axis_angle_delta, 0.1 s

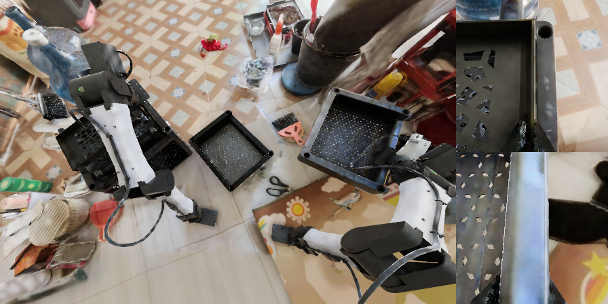R 380 -493 176, 66 -22 -72, -32 -95 0, 30. L 361 453 374, 39 54 -74, 80 -60 -2, 7. Camera 89 16 777, 31 15 -94, 19 -98 -10

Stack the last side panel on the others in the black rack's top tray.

right position: 0.0 0.0 0.0; rotation: -0.24 0.72 0.65 0.1; gripper: 0.0
left position: 0.1 1.0 -0.5; rotation: 0.65 0.71 -0.29 1.9; gripper: 0.0
